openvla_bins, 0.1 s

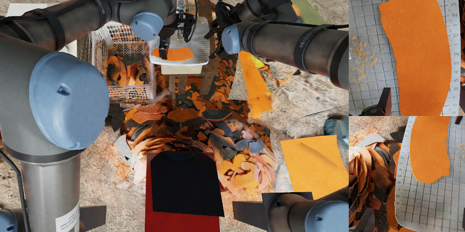R 129 -260 847, -56 36 75, -14 -93 34, 87. L -33 -261 876, -1 35 94, -13 93 -35, 68. Camera 758, 1 -35 -94

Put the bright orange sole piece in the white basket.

128 128 128 128 128 128 254 128 129 130 128 128 128 198
